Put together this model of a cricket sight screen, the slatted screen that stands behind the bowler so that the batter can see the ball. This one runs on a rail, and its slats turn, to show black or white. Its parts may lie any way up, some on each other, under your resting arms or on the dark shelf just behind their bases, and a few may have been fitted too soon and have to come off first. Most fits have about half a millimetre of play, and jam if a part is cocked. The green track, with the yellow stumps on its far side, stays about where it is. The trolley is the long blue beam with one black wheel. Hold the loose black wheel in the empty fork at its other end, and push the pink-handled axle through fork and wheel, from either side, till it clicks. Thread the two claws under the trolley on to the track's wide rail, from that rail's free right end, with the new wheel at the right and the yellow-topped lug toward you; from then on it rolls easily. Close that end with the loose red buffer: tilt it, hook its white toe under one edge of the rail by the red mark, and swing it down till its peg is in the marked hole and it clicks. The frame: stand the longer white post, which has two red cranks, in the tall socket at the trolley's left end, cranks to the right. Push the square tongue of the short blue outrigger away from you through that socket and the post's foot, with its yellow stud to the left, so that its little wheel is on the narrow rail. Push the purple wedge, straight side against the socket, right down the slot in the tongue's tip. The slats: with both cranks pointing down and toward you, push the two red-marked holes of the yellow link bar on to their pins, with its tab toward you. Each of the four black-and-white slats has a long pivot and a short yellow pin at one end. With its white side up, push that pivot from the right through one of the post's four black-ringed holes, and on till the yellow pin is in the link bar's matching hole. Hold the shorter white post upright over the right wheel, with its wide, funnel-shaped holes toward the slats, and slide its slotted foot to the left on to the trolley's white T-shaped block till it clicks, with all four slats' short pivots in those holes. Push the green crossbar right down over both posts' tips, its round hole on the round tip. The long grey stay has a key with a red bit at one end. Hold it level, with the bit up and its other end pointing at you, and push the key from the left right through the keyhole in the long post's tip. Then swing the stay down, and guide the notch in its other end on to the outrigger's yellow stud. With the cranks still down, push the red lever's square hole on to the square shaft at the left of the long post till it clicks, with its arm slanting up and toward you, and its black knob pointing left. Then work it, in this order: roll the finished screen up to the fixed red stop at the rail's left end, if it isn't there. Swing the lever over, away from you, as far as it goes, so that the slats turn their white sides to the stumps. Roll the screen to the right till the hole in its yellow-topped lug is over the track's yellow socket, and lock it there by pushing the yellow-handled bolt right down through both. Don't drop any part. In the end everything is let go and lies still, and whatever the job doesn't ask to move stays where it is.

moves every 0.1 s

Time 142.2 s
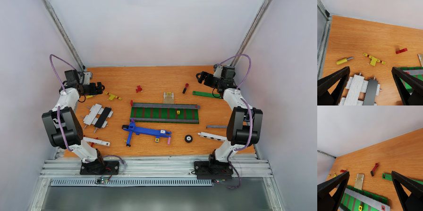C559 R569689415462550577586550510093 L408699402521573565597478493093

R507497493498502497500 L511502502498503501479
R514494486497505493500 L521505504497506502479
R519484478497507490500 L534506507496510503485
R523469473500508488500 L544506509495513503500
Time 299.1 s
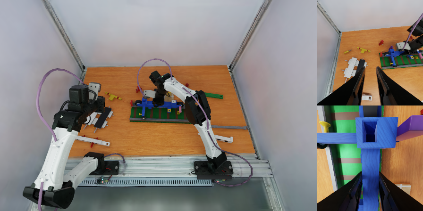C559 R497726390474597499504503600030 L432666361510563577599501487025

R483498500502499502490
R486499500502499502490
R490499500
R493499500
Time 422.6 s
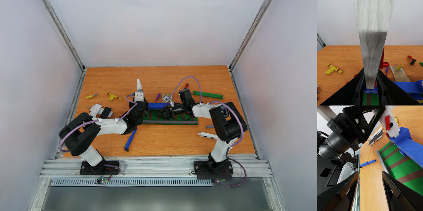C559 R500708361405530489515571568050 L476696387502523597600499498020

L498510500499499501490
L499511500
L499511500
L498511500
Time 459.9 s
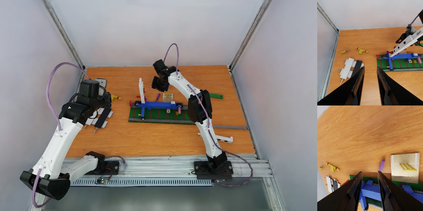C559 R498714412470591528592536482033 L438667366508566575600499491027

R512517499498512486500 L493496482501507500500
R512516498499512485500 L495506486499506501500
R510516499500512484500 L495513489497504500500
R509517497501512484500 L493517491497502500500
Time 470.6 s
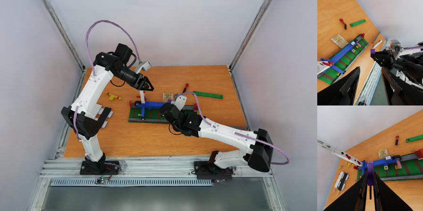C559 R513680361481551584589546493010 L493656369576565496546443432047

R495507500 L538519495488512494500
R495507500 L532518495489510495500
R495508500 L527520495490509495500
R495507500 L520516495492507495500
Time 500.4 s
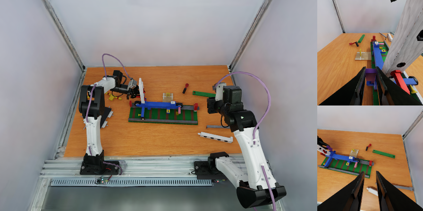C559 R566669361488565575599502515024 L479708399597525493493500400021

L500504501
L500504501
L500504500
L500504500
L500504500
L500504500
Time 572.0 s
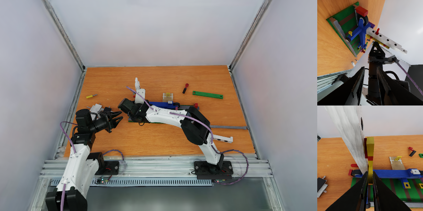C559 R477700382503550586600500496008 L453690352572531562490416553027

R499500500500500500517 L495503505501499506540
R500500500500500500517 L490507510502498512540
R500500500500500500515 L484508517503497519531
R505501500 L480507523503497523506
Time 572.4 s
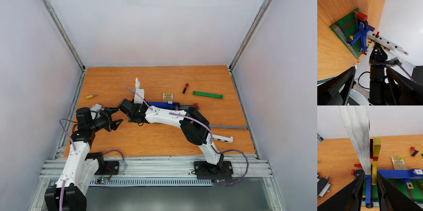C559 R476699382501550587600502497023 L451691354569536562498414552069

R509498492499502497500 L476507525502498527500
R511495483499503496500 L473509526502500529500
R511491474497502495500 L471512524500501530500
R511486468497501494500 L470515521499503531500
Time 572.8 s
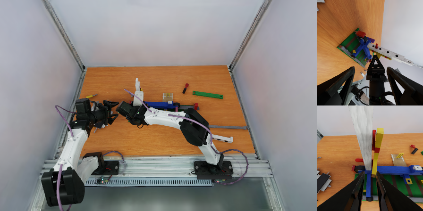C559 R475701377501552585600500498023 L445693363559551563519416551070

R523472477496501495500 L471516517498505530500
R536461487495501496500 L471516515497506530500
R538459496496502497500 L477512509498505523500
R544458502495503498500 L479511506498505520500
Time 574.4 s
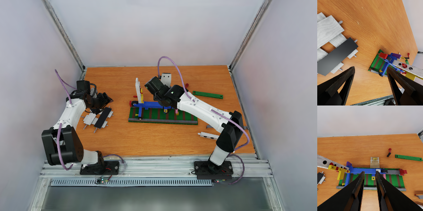C559 R510674380501566575600501498023 L428704376531584544574450545070

R548494490493496495500 L483510497493508513500
R554495488491495495500 L480510499492510514500
R546496490493497496500 L483508498493507511500
R545494487494496497500 L483509496492508511500
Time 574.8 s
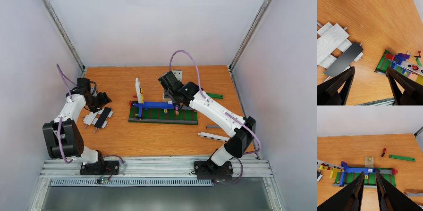C559 R522670380499568573600502499023 L424706377526589538582459540070

R544498484493494496500 L482509495492509512500
R551500481492493496500 L480510497491511513500
R543500484494495496500 L483509496492508510500
R541499480495494497500 L483509494491509510500
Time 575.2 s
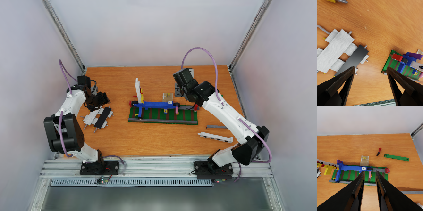C559 R533666378497570572600502502023 L421709378521593532589468534070

R539502477495493497500 L483509493490510510500
R546504475494492497500 L481509495489512512500
R538503479495494498500 L484508494491509509500
R535502476498493498500 L483509491490510509500
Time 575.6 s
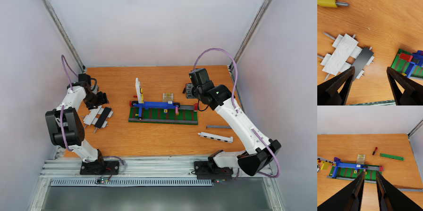C559 R544663374494570571600504506023 L417711379516596525594477527070

R533505473499491498500 L483509490489511509500
R540508470499491498500 L480509492488512510500
R545503470503493499500 L479512492487514511500
R541503469506493499500 L477513490485516511500
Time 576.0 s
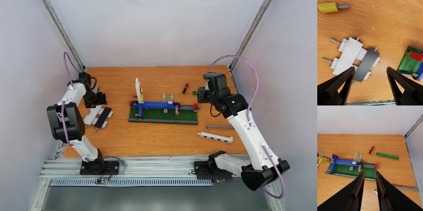C559 R557662367491567573600504509023 L413714381511598517598487517070

R529509474504493498500 L480510488486514510500
R521518482503493498500 L478510488485516509500
R515526490501495498500 L477510487484518510500
R509526495499495498500 L481508487486515508500
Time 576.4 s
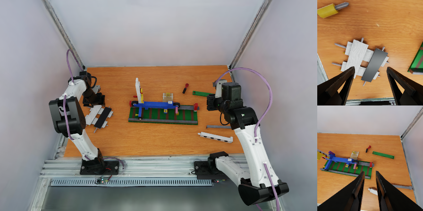C559 R566666362490565575599503511023 L409717381505600507600495503070

R504517497499496498500 L480509486484516508500
R499506499501496499500 L480510483482518507500
R499505499 L482506485485514506500
R501506498 L481507484484514505500
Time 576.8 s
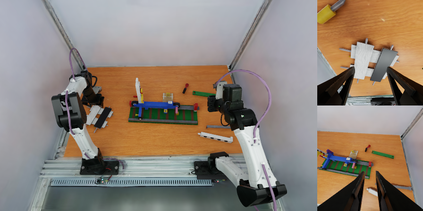C559 R566667362489564576599502513023 L404720382500600498599500489070

R501507497 L483506482484513505500
R501507497 L483505485484513504500
R501504498 L485506485485512504500
R501502499 L486505483486511503500
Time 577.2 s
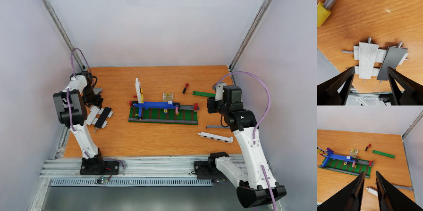C559 R566668361488565575599501514023 L401723382496599490597502477070

L487504483486510503500
L488501484488507503500
L488501486488506502500
L489502485488506502500
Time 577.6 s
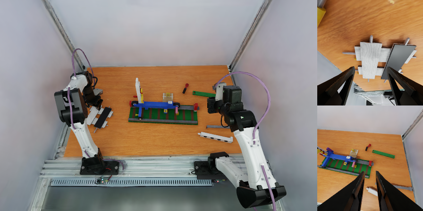C559 R566669361488565575599501514023 L399724382493599486595502470070

L491501485489504502500
L493500485490503501500
L495498484491501501500
L495497485492501501500
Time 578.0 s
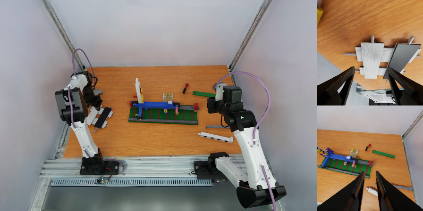C559 R566669361488565575599501514023 L398725382492598483595502467070

L495497485493500501500
L495497485492500501500
L496498486493500501500
L498498489494500501500
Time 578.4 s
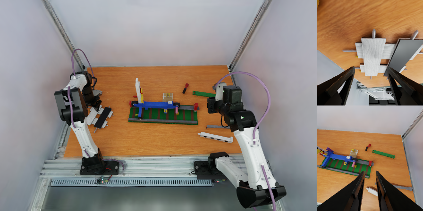C559 R566669361488565575599501514023 L397725380492598480595502467070

L500499492496500500500
L501500496
hold
hold
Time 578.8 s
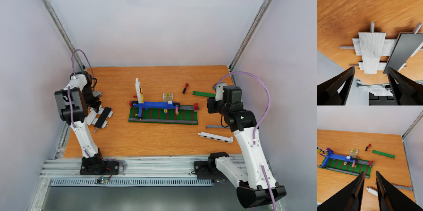C559 R566669361488565575599501514023 L397724377491597476594500467070

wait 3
L501506502502503501500
L501512502503505501500
L500516500503505501500
L499518496502504501500
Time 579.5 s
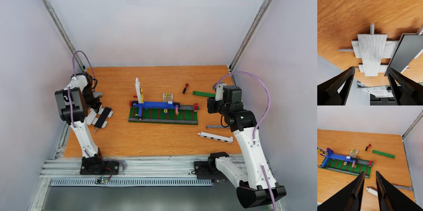C559 R566669361488565575599501514023 L397727377491597477594501465071

L499513498502503501500
L499510500502502501500
L499509500
L499510498
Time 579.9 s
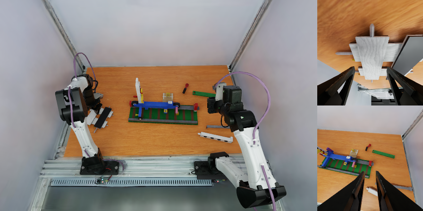C559 R566669361488565575599501514023 L396730378490597478593501463071

L500512494
L500512493
L499513492499500500500
L499509495
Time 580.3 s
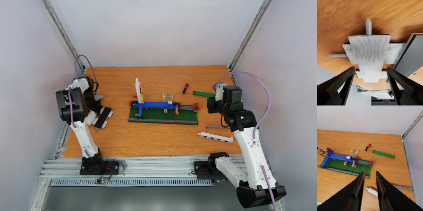C559 R566669361488565575599501514023 L397732376490597477593501463071

L499506497
L499506497
L500506497
L500506496
L500506496
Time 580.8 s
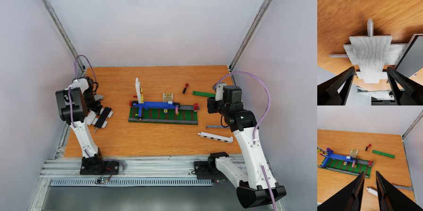C559 R566669361488565575599501514023 L397733376490597477593501463071

L500505496
L499503498
hold
hold
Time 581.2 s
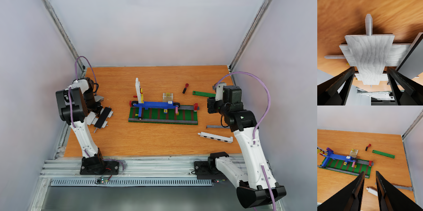C559 R566669361488565575599501514023 L396734376490597477593501463071

hold
L501499499500500500464
L501499499500500500464
L501499500500500500476
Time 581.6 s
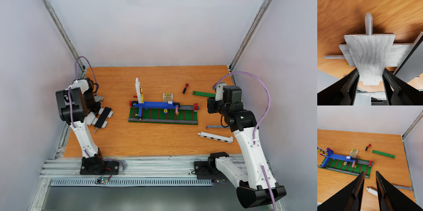C559 R566669361488565575599501514023 L396734375490597477593501463046

L500499500500500500490
L500499500500500500490
L500499500500500500490
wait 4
L501490498
L502481496499499499490
L510474498500498499490
L517467501502496498490
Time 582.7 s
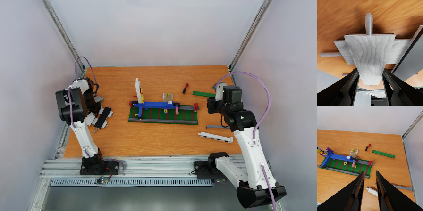C559 R566669361488565575599501514023 L397733374491596474593499464046

L530466504506496497490
L541467504508495496490
L546473502507496495490
L550479494505496494490
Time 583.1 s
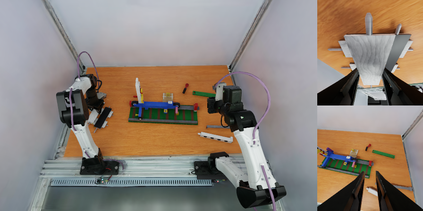C559 R566669361488565575599501514023 L405725375492598481594501465046

L550485488502495493490
L551486485502495493490
L552484485502495493490
L553483484503496493490
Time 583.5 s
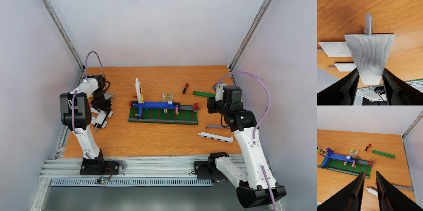C559 R566669361488565575599501514023 L419722372496598483594498465046

L552484483503496492490
L551485480502496492490
L550486479501497492490
L550487479501497492490
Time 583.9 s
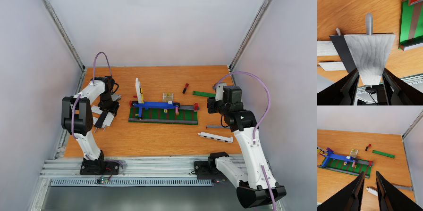C559 R566669361488565575599501514023 L433719367500599485593494465046

L549488477501498493490
L549488474501499493490
L547488474501499493490
L546489474502501492490
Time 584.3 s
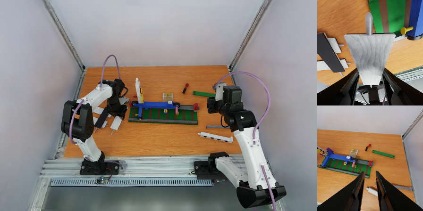C559 R566669361488565575599501514023 L446716359504599485592491462046

L546490474502502493490
L545491474502503493490
L546492475503506493490
L546493475504508493490
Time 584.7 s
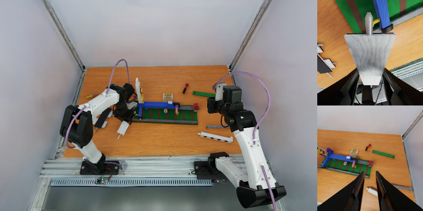C559 R566669361488565575599501514023 L458714351505599487588489454046

L544494476505509494490
L546494477506511494490
L547494479508514494490
L540495484508512495490
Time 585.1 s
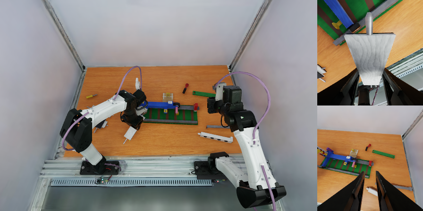C559 R566669361488565575599501514023 L470713343506599490579489440046

L540496488510514495490
L541496492512515496490
L544496497515518496490
L547495501517520497490
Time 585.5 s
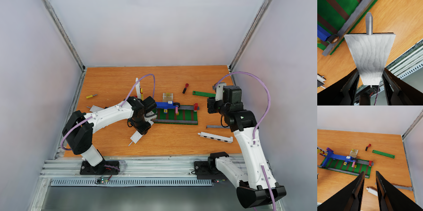C559 R566669361488565575599501514023 L480713338506600497567494426046

L549495510519519497490
L551494517521519497490
L553493522522519496490
L553492524523519496490
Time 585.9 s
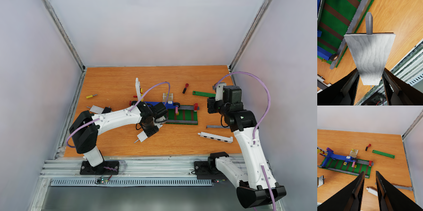C559 R566669361488565575599501514023 L491714339505599511552507415046

L554490527524518497490
L555489529525518497490
L555487531526517498490
L554486533527516498490
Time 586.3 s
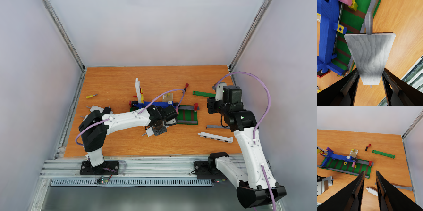C559 R566669361488565575599501514023 L503714345507595529535525410046

L553484536528514498490
L553482538529513499490
L551481540530511500490
L550479542531509500490
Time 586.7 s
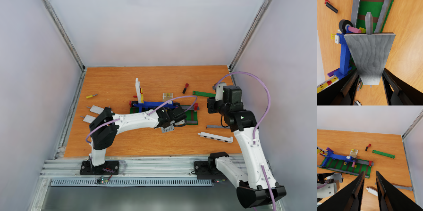C559 R566669361488565575599501514023 L514713354508587548522546414046

L545477544532507501490
L541475546532505502490
L534473550532502503490
L528472552531499504490
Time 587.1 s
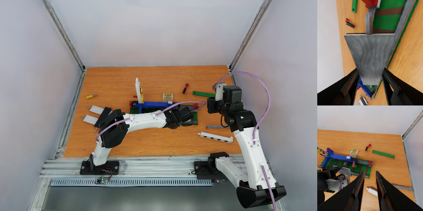C559 R566669361488565575599501514023 L522711365506574568513567426046

L518474553530496506490
L510476554529494508490
L497481552524492510490
L489483548520491510490
